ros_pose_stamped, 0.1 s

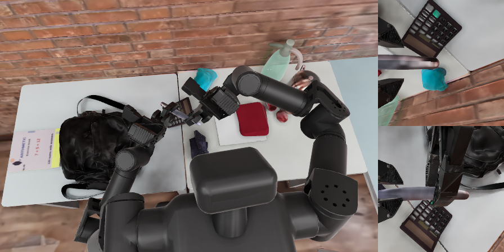R 392 42 195, 13 45 -89, 80 -57 -17, 22. L 432 104 188, 61 -43 -67, 55 -39 74, 50. Camera 22 79 1102, 35 -3 -94, -9 -100 0
right_pose: {position: {x: 0.3925, y: 0.0425, z: 0.1951}, orientation: {x: -0.872, y: -0.427, z: -0.161, w: 0.177}}
right_gripper: {position: 0.0218}
left_pose: {position: {x: 0.4325, y: 0.1035, z: 0.1884}, orientation: {x: 0.812, y: 0.420, z: 0.188, w: 0.360}}
left_gripper: {position: 0.0503}

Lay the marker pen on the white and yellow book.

right_pose: {position: {x: 0.3925, y: 0.0426, z: 0.1953}, orientation: {x: -0.872, y: -0.426, z: -0.161, w: 0.177}}
right_gripper: {position: 0.0000}
left_pose: {position: {x: 0.4325, y: 0.1035, z: 0.1884}, orientation: {x: 0.812, y: 0.421, z: 0.187, w: 0.360}}
left_gripper: {position: 0.0464}
